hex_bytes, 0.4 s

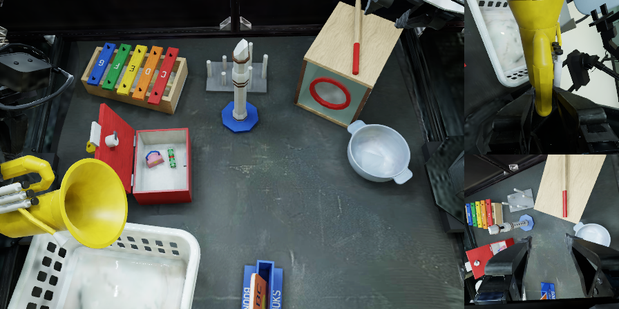R 222 439 449, -25 87 42, 92 35 -17, 45. L -304 489 226, 20 70 -69, -31 -62 -72, 21. Camera 770, 0 89 45, 100 1 0

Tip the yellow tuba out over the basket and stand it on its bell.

8008008008008008003F667788E98D760671790FFF
